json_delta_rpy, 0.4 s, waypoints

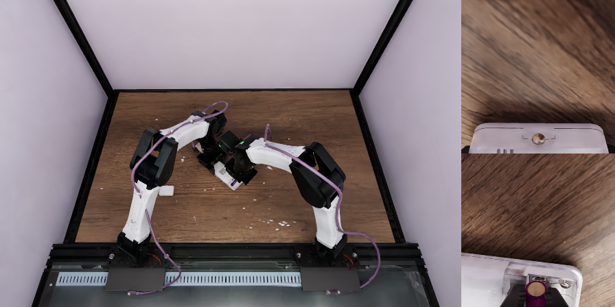R 278 -22 28, 8 11 -99, -66 -74 -14, 9. L 331 55 18, -20 -21 -96, 73 -68 -1, 53. Camera -177 -1 946, 52 1 -85, 0 -100 -1

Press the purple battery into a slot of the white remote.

{"right": {"position": {"x": -3.8, "y": 4.0, "z": -1.2}, "rotation": {"roll": 0.7, "pitch": 0.9, "yaw": 1.2}, "grip": 0.22}, "left": {"rotation": {"roll": 0.0, "pitch": 0.0, "yaw": -0.1}, "grip": 0.13}}
